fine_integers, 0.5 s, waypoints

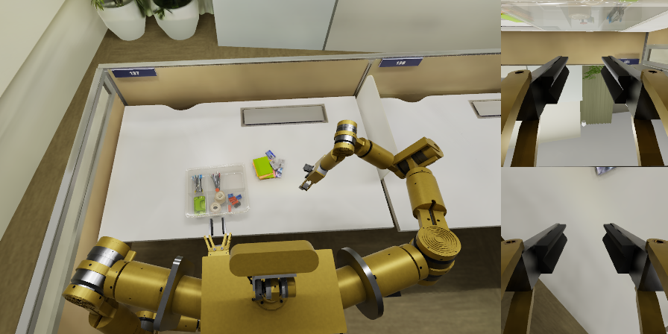R 404 -219 160, 15 14 -98, 82 -57 4, 43. L 254 171 140, 99 6 -10, -6 100 0, 39. Camera -86 43 1266, 46 -2 -89, -5 -100 -1
40386,-21877,16032,-27208,-14217,-3059,4326,25416,17089,14005,-546,16672,455,3921

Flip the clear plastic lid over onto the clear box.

done
